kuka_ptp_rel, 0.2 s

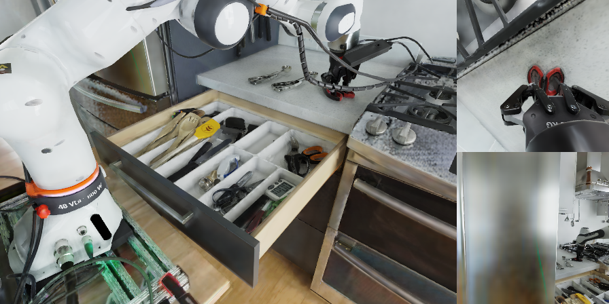R joints -18 59 16 -55 -15 127 -74, 834 -140 17, 23 -4 -97, -91 34 -23, 43. Camera -57 -524 409, 55 60 -58, 72 -69 -2

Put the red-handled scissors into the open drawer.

PTP_REL {A1 -0.06, A2 -0.10, A3 0.00, A4 -0.20, A5 0.00, A6 0.14, A7 -0.01}
GRIP(42.7)
